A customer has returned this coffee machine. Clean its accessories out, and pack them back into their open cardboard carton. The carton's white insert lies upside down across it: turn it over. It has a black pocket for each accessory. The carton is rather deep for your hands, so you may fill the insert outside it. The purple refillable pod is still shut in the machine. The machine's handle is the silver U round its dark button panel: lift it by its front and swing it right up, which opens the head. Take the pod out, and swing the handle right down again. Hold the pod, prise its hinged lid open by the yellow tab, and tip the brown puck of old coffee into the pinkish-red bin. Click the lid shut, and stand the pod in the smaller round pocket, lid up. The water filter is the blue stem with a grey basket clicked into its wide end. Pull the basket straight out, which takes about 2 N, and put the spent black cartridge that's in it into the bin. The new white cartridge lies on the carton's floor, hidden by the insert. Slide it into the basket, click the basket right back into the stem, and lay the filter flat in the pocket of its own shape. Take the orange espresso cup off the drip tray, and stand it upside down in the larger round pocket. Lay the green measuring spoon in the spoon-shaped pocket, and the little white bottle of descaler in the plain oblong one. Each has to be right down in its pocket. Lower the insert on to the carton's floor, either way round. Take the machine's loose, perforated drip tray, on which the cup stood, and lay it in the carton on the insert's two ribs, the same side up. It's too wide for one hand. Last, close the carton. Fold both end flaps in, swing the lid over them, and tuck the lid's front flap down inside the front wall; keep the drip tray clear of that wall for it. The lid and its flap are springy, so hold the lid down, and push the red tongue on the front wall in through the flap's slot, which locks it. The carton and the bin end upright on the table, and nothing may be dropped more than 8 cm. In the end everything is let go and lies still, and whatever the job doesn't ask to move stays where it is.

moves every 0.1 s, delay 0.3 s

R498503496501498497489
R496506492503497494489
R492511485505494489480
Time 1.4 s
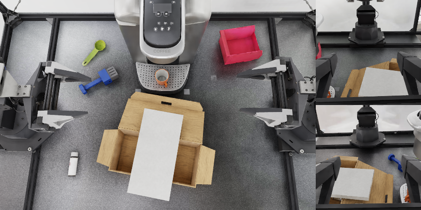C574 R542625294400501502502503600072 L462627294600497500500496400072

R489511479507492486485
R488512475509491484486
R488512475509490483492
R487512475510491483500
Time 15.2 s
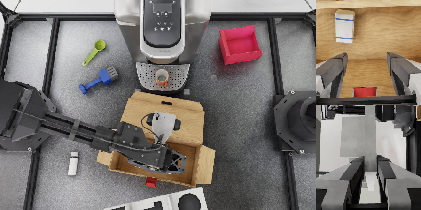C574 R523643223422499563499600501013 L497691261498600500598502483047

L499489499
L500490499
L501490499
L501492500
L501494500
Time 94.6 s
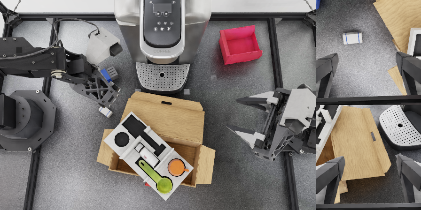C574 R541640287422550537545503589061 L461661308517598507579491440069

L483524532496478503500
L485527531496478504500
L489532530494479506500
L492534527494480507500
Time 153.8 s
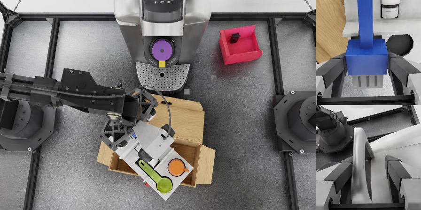C574 R501605362406533494504528596033 L484662283505600498434502425044

hold
hold
hold
hold
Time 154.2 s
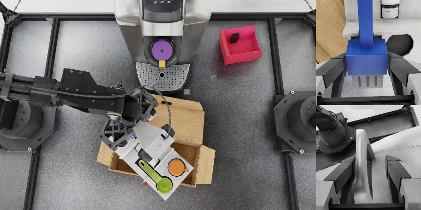C574 R502604362406533494504528596033 L484662283505600498434502425044

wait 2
L500504500501501501490
L501507500
L500510500501500503490
L501513500501500504490
L500514499501500502490
L501512499502500499490
L500511498503500496490
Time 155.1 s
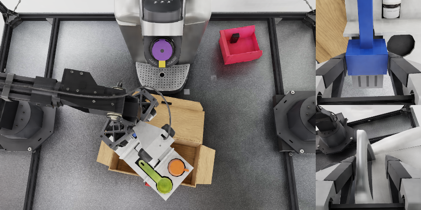C574 R502604362406533494504527596033 L484664283504600499434502425044

L500509497504499494490
L500507497503500494490
L500507498501500496490
L500505499
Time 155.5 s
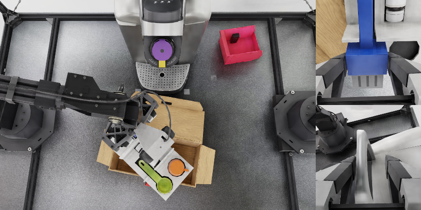C574 R502604362406533494504527596033 L484668283507600502435507424044

L500503500
hold
hold
hold
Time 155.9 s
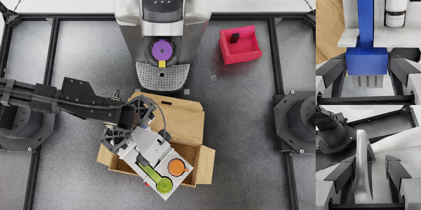C574 R502604362406533494504527596033 L484669283511599503435509425044

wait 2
L499501500
L498502501501500501490
L499502502
L499503501501500502490
L498504501
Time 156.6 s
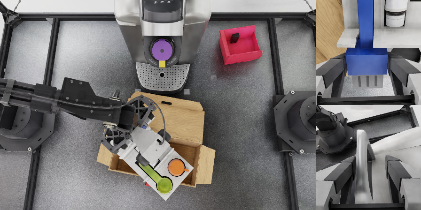C574 R502604362406533494504527596033 L484670283511599503435509424044

L498505501
L499508501500500503490
L500509501500500503490
L501511500500500503490
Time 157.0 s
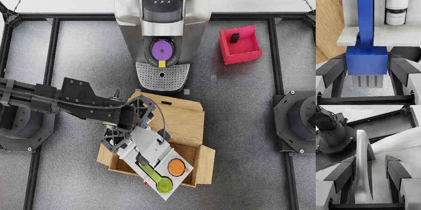C574 R502604362406533494504527596033 L483670283510599504435509424044

L502512501
L502510500
L501508500
L500506501
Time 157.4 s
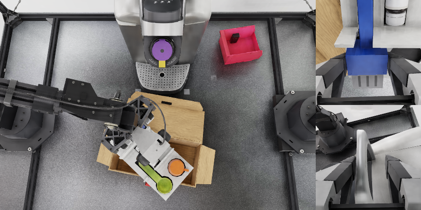C574 R502604362406533494504527596033 L483672283508600504435509424044

L500506501
L500506501
L500506501
L500504501
L500502500
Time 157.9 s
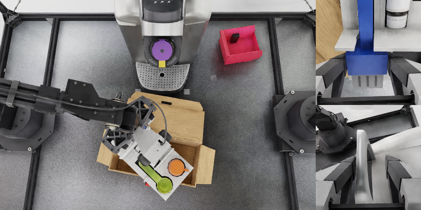C574 R502604362406533494504527596033 L484672283508600504435508424044

hold
hold
hold
L500500501500500500514
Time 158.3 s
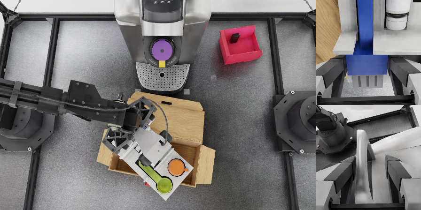C574 R502604362406533494504527596033 L483673283507600504435508424044

L500500501500500500510
L500500501500500500507
hold
hold
hold
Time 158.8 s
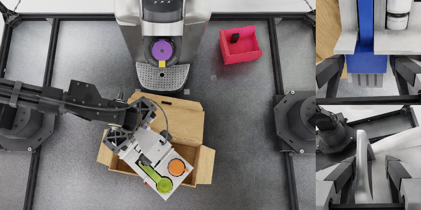C574 R502604362406533494504527596033 L483673284507600504435508424054

L500489499
L500478499
L502462500501498499500
L504449501502496498500
L507456504505490495494
L507469505507484494494
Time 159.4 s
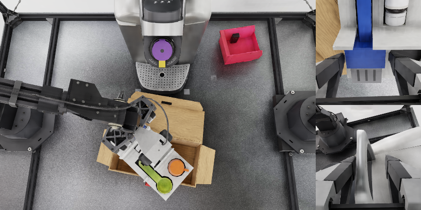C574 R502604362406533494504527596033 L483669284504600505435506424054

L509478505509481493493
L509480503509481494500
L510482504509482493496
L510485505510482493500
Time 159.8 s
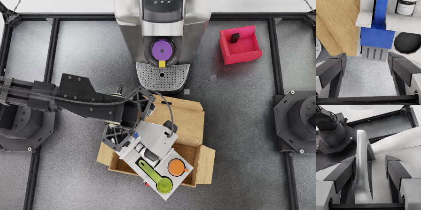C574 R502604362406533494504527596033 L485659286506599513451515414047

L510486505510481493500
L510486505509481492500
L510486505509482491500
L509486505509482491500
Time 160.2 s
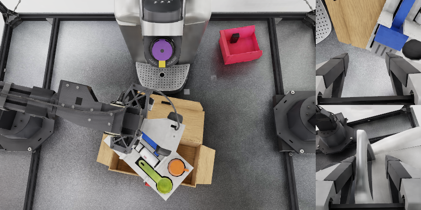C574 R502604362406533494504527596033 L487655289508596527474528408044

L509486504509482490500
L509486504509482489500
L509486505510483488500
L509485505509483488500
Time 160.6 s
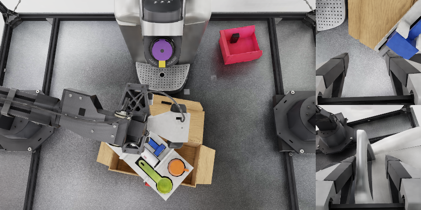C574 R502604362406533494504527596033 L490651291509592539500539408044

L509485505509483488500
L509485505509483487500
L509485505509483486500
L509485505509484486500
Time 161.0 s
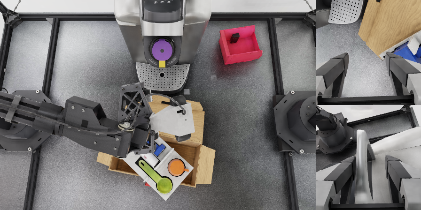C574 R502604362406533494504527596033 L492648293510586550525547415044

L509485505509484486500
L509485506509484485500
L508485505509484484500
L508485505509485484500
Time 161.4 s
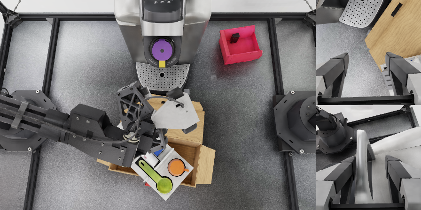C574 R502604362406533494504527596033 L495645296511578561549549428044

L508485505510485484500
L508485505510485483500
L507485505509486483500
L507485505509487482500
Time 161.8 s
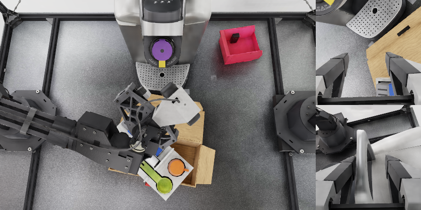C574 R502604362406533494504527596033 L497642298510570571570545445044

L507485506509487482500
L506486506510487482500
L505487507510487482500
L505488507511487483500
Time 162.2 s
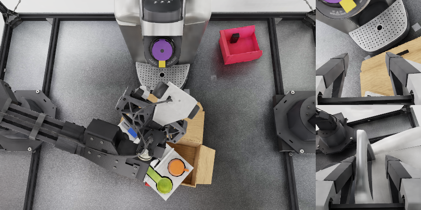C574 R502604362406533494504527596033 L499640301510560579586534463044

L505490507511488483500
L503491508511489484500
L502491505509492488500
L502492506508493488500
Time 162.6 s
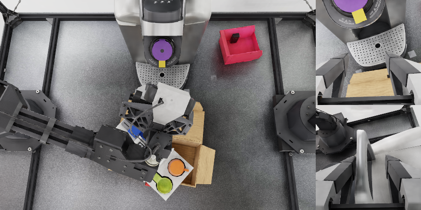C574 R502604362406533494504527596033 L501638304507549587596519481044

L502492507509492487500
L501492505507493489500
L501492505506494492500
L501491506506495492500
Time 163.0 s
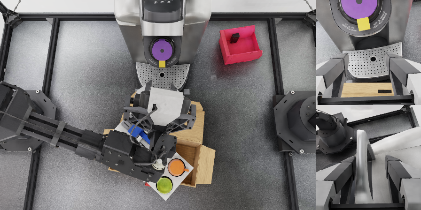C574 R502604362406533494504527596033 L501638306504540591599507492044

L501492505504496494500
L500492503503498496500
L500492502502499497500
L500492501502499497500
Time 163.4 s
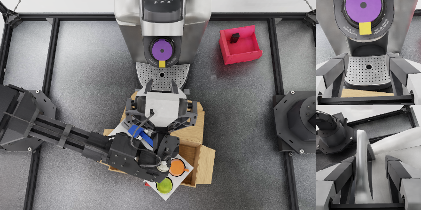C574 R502604362406533494504527596033 L502638307502535593600501498044

L500492501502499497500
L500492501502499497500
L500494501
L500496501
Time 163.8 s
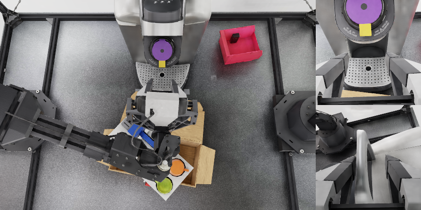C574 R502604362406533494504527596033 L502638307502535594600500498044

L500497500
hold
hold
hold
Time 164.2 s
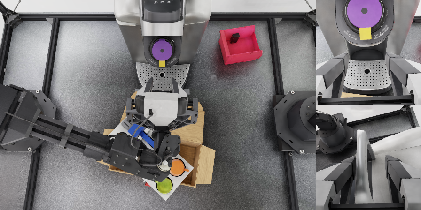C574 R502604362406533494504527596033 L502637307502533594600498499044

hold
L499501509
L499503518501499500500
L499504523
L497504524
L497503521
L497502518
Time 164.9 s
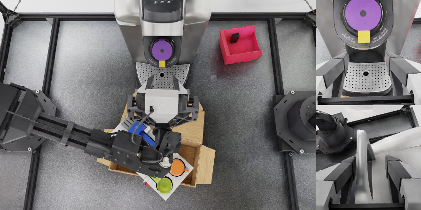C574 R502604362406533494504527596033 L502638312501533594600498500044

L497500511
L497499506
L497499502
L497499501
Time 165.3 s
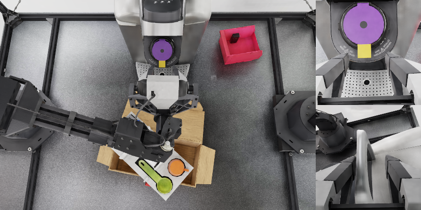C574 R502604362406533494504527596033 L502639318501533595600498500044

L498499501501500500464
L499499500501499500464
L499499500500499500478
L500500501500500500492
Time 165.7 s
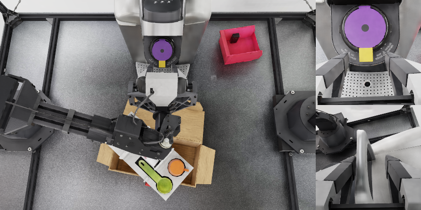C574 R502604362406533494504527596033 L502639318501532595600498500030

L501501500500500501492
L500501500500500500492
L500496496
L500492492
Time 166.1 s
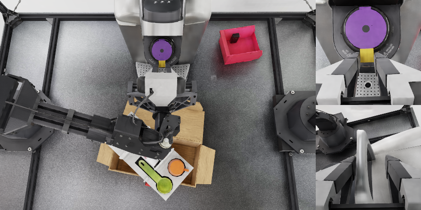C574 R502604362406533494504527596033 L502638318501532595600498500016

L500487488
L501483486
L501479482
L501476480
L501473476
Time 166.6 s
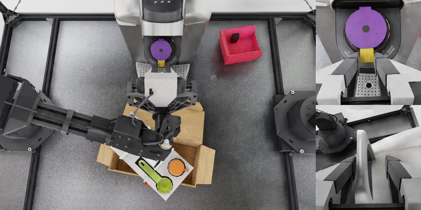C574 R502604362406533494504527596033 L501635316499532595600498501016

L501471471
L502480469
L502490471
L503499475
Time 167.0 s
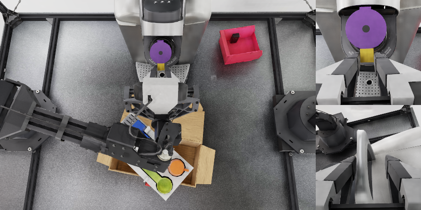C574 R502604362406533494504527596033 L501626310499532595600498501016

L503501480
L504501483
L504502488
L504502490
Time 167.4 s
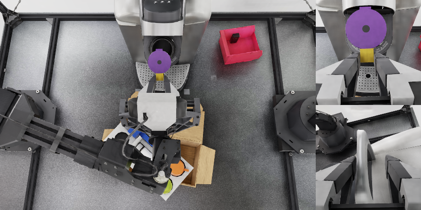C574 R502604362406533494504527596033 L501623302500532595600497501016

L504503489
L504503488
L503503487
L503503487
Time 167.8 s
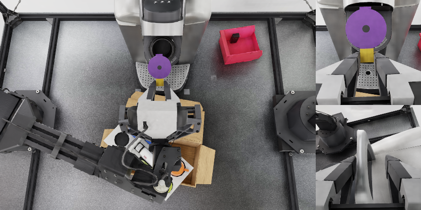C574 R502604362406533494504527596033 L501622299500532595600496502016

L503503490
L503504493
L504504494
L504504495
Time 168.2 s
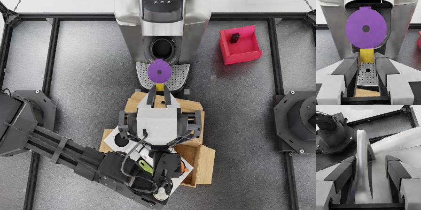C574 R502604362406533494504527596033 L501622297500532595600497501016

L504503495
L503503495
L502503496
L501502498
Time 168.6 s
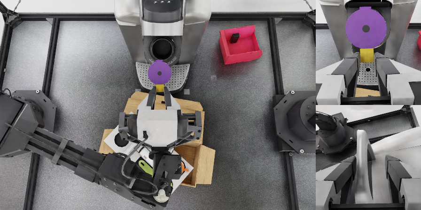C574 R502604362406533494504527596033 L501622296500532595600497501016

L501501500
hold
hold
hold
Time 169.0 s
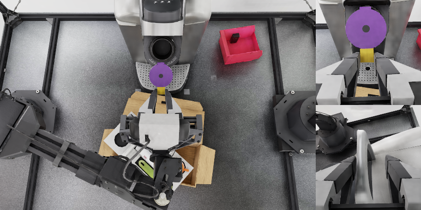C574 R502604362406533494504527596033 L501623295500532595600498500016

hold
L499500500498502502490
L499500499496505504490
L498501499493509507490
L495500499490512509490
R500499495504501500500 L494499499489514510490
R500497491507502500500 L494499499488515511490
R500495482513503500500 L493500498488515511490
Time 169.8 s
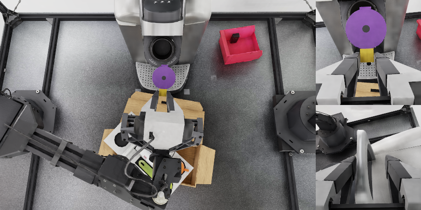C574 R502604362406533494504527596033 L502625295506539592599506491016

R500495476517504500500 L493501499488514511490
R499496472520504500500 L494501500488514511490
R499498470521504500500 L493502501488514511490
R499502469521503499500 L493501503488514510490
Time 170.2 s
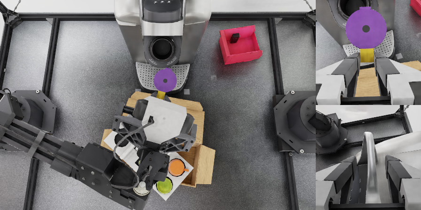C574 R501601357405532502507513599033 L501625293516553583594518471016

R499505469521502499500 L493501503488514510490
R499509470522502499500 L494502502488514511490
R500513470522502499500 L494503502487513511490
R499517471522501499500 L494503501488514509490
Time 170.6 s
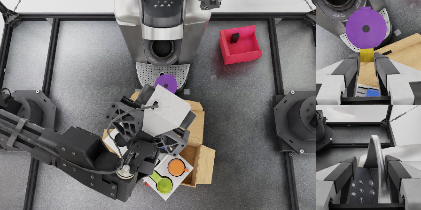C574 R501600345405529514510487599033 L499626292522567571583526450016

R499519472522500499500 L493502501488515507490
R499523474521500499500 L493503500488517505490
R498525475521500499500 L493503500488518503490
R498527477521500498500 L493504500488518502490
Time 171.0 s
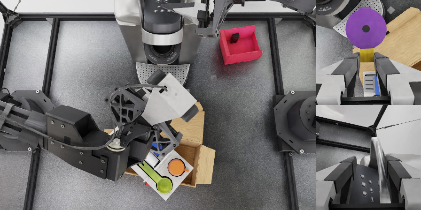C574 R501603334405524522511460591033 L498627291524579557567528432016

R498528478522500497500 L493504499488518501490
R499531481522500496500 L494505499488518502490
R499532482522500496500 L494504498488518502490
R499533485521501496500 L494505498488517501490
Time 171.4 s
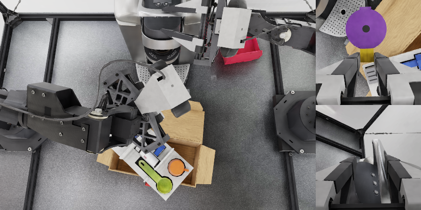C574 R501610325405517526509436576033 L496628290532587538547520414016

R498535487521502496500 L494505498488517501490
R497539491521502495500 L493505497488518499490
R498542494521502494500 L493505496488518497490
R498540497521501494500 L493505496489517494490
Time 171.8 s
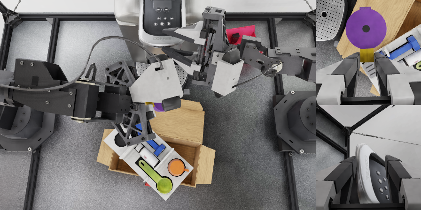C574 R501617319405511530508418556033 L495629289537591518525509404016

R498539498520501494500 L493506495489516492490
R498532499516501495500 L494506495489516489490
R499528501511501496500 L494506494489515488490
R499520499506500497500 L494505495489514488490
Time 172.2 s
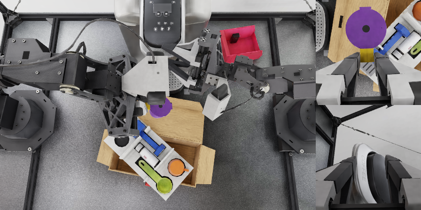C574 R500628317406507534505406533033 L493631288543590498500498400016

R499516499503500497500 L494506495489514488490
R499513499501500497500 L494506495490512485490
R499513499501500497500 L494506494491510483490
R505506495502500497500 L494506494493507481490
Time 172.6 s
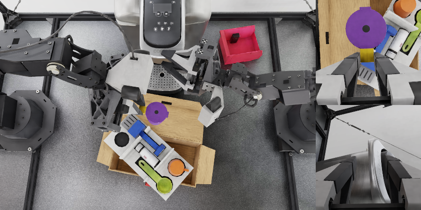C574 R500631317407505536504403524033 L490632287553582479477490403016

R511501491503500497500 L493506495494505480490
R518493486 L494506496495503481490
R523490484502499500500 L494506496495502482490
R528495479498499501508 L496506498495500487490
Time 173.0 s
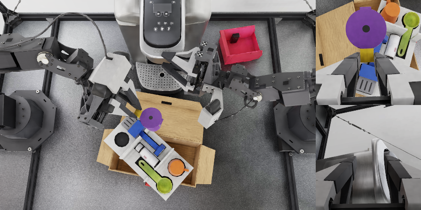C574 R502632316407506536502402521033 L488634285567567466460493408016

R531501476494500502508 L498506500495499491490
R523504482494500501505 L499505501495498496490
R510506484490500503513 L500505502495498499490
R501507486485500504513 L501504502496497500490
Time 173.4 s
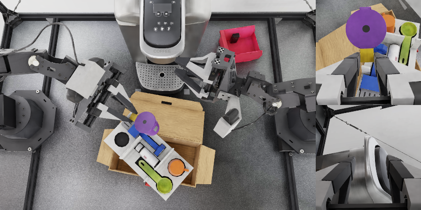C574 R511628309407505536504403523040 L486635283576552462455501411016

R498508481481500506516 L501504502496497501490
R496510479480500506510 L501504501496498501490
R495510479481500506507 L500505501496498501490
R494509479481500506500 L500504501498498501490
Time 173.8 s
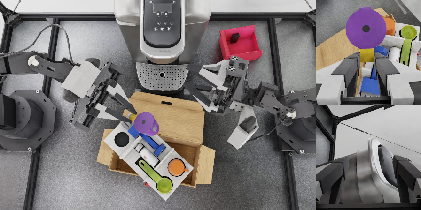C574 R513628303406505535510408539057 L486635283578550462455501410016

R493506479481500506500 L501503502
R493505479480500506500 L501502501
R493505479480501506500
R493505478481501506500
